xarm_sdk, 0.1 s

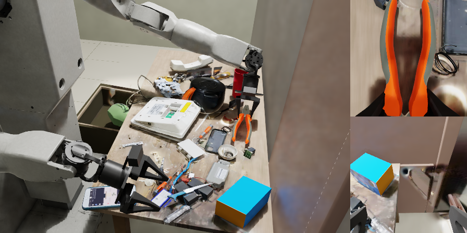R 448 -247 164, 94 1 -34, 0 -100 -2, 89. L 659 262 47, -4 -58 -81, -100 7 0, 41. Camera 565 -738 777, -13 78 -61, 98 18 2
right.set_servo_cartesian([447.6, -246.5, 164.2, -175.8, -70.4, -4.0])
right.set_gripper_position(842)
left.set_servo_cartesian([658.8, 262.3, 47.2, 179.7, -35.8, -93.6])
left.set_gripper_position(390)

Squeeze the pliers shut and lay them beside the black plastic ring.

right.set_servo_cartesian([448.4, -245.8, 166.4, -175.9, -70.4, -4.0])
left.set_servo_cartesian([659.2, 258.5, 37.2, 180.2, -36.0, -94.3])
left.set_gripper_position(3)
